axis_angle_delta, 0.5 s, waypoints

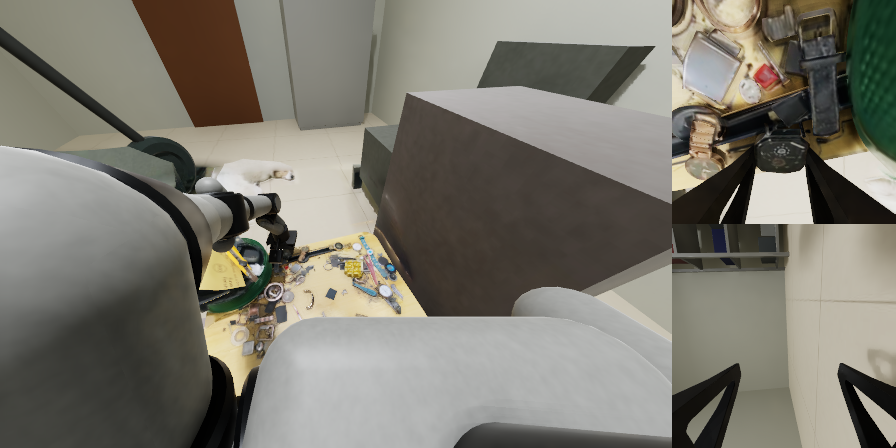R -250 -452 -122, -99 -1 -11, 11 -1 -99, 89. L 509 250 16, -1 -2 -100, 2 100 -2, 42. Base. Camera 64 59 629, 70 -1 -71, 0 -100 1

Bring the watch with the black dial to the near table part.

right position: 0.1 0.0 -0.1; rotation: -0.23 0.84 0.49 0.3
left position: 0.2 0.0 1.0; rotation: 0.07 -0.84 -0.54 0.1; gripper: 3.7
base: 0.0 0.0 0.0
